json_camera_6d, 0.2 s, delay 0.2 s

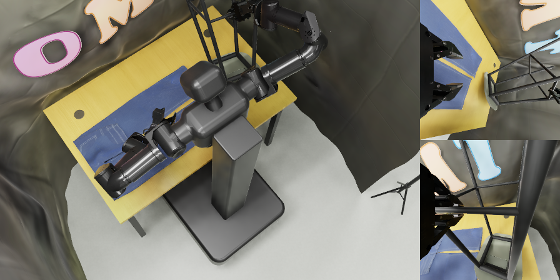R 99 -605 2267, -52 -2 86, 33 91 23, 14. L -204 -136 2354, 36 -62 70, 92 36 -15, 55. Camera 2400, 0 -37 -93
{"right": {"position": [0.099, -0.605, 2.267], "rotation": [0.787, -0.404, 0.465, 0.335, 0.914, 0.228], "gripper": 0.014}, "left": {"position": [-0.204, -0.136, 2.354], "rotation": [0.163, -0.699, -0.697, 0.920, 0.363, -0.148], "gripper": 0.055}}

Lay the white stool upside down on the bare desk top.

{"right": {"position": [0.103, -0.598, 2.266], "rotation": [0.788, -0.404, 0.465, 0.336, 0.915, 0.225], "gripper": 0.000}, "left": {"position": [-0.204, -0.136, 2.354], "rotation": [0.163, -0.698, -0.698, 0.920, 0.363, -0.148], "gripper": 0.056}}
